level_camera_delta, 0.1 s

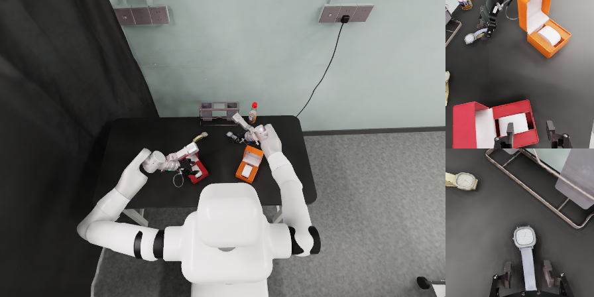R 96 1203 768, -45 79 42, 69 1 73, 47. L -132 1066 506, 58 77 28, 44 0 -90, 48. Camera 1227, 1 87 50, 100 -1 0

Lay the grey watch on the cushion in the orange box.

R501506500500499499497 L500500500500500500501
